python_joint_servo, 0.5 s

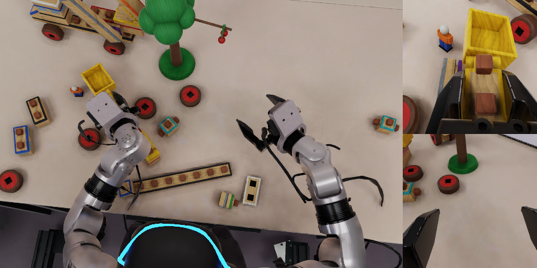R joints -34 -55 14 -6 49 35 27, 361 -122 109, 65 65 -38, 71 -71 0, 80. L joints -35 27 -19 -4 -62 16 75, 374 207 66, 72 52 -47, 65 -74 17, 31. Camera 75 -31 917, 27 2 -96, 9 -100 0
right.servo_j([-0.597, -0.954, 0.252, -0.100, 0.862, 0.611, 0.480])
right.gripper.move(0.080)
left.servo_j([-0.607, 0.479, -0.336, -0.072, -1.086, 0.286, 1.314])
left.gripper.move(0.031)

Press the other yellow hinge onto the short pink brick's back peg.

right.gripper.move(0.081)
left.servo_j([-0.663, 0.424, -0.336, -0.002, -1.024, 0.426, 1.370])
left.gripper.move(0.000)
